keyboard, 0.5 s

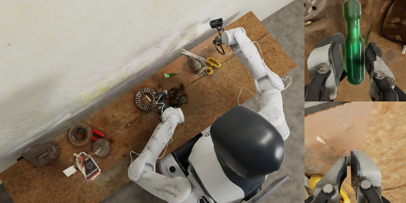R 401 1383 604, -11 94 31, 95 1 30, 4. L 79 1424 185, -11 95 31, 95 1 32, 23. Camera 1456, 0 99 16, 100 0 0

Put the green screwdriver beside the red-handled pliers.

R> a92 r19 s71 i2 q11 j2 x3 L> a97 r29 s52 x23
